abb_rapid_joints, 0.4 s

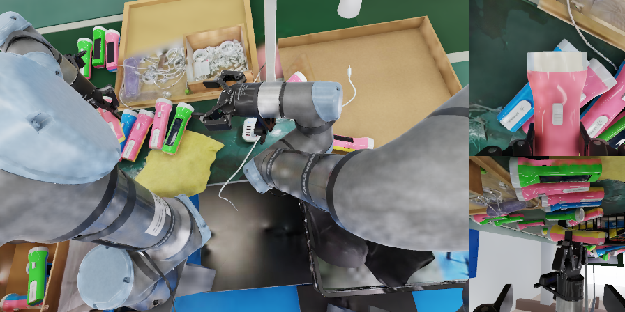R joints -39 -126 -111 39 127 168, 419 255 210, 1 97 -26, -100 1 0, 88. L joints -38 -90 -120 -70 86 9, 360 523 123, -4 -17 -98, 69 -71 10, 42. Camera 77 -1 776, 35 21 -91, 26 -96 -12
T_ROB_R: MoveAbsJ [-39.2,-126.4,-111.1,38.7,126.8,168.0], vmax, fine, tool0;
T_ROB_R: g_MoveTo 87.6;
T_ROB_L: MoveAbsJ [-37.6,-89.8,-120.2,-69.5,85.9,8.9], vmax, fine, tool0;
T_ROB_L: g_MoveTo 41.8;

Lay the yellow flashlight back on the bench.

T_ROB_R: MoveAbsJ [-39.9,-125.7,-112.3,38.9,127.4,167.7], vmax, fine, tool0;
T_ROB_R: g_MoveTo 87.5;
T_ROB_L: MoveAbsJ [-26.7,-87.0,-128.2,-57.5,88.0,60.5], vmax, fine, tool0;
T_ROB_L: g_MoveTo 14.2;
